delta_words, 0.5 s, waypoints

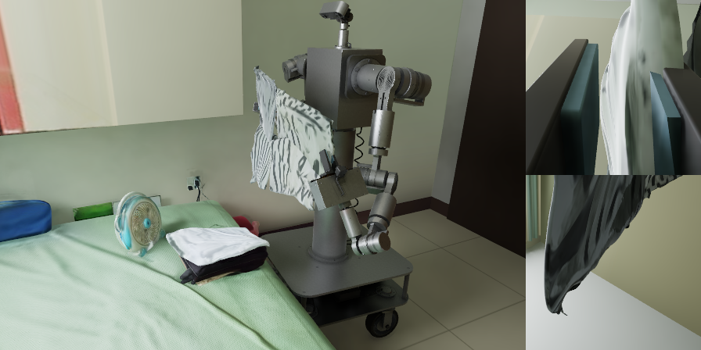R 25 318 1735, -9 -26 -96, 97 20 -14, 82. L 186 333 1091, -32 -84 44, 89 -10 45, 12. Camera 923, 0 34 94, 100 0 0

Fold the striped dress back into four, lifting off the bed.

R left 1 up 4 near 4 tipaway 0 open 1 L right 3 near 2 tipaway 0 close 12
